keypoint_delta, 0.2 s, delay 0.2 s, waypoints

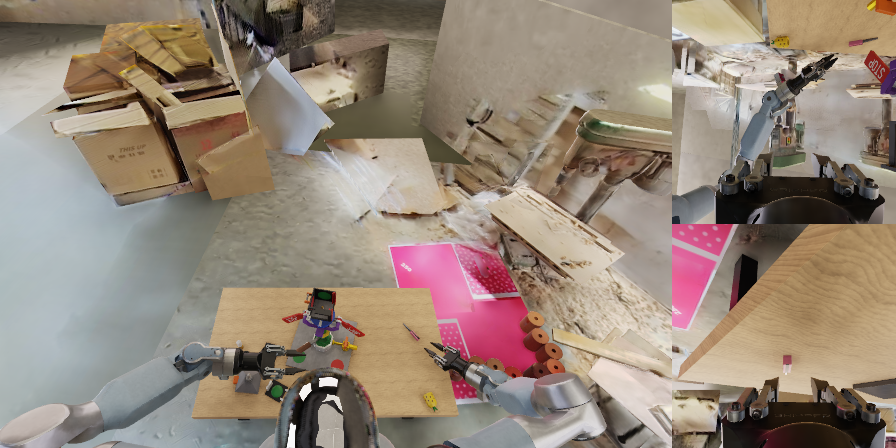R 393 1276 530, -53 50 68, -80 -2 -61, 36. L -75 995 363, 99 15 5, -5 3 100, 42. Camera 1676, 2 74 68, 100 -2 0

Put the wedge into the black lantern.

R505514502499496500505496508 L500499500499502495499502504
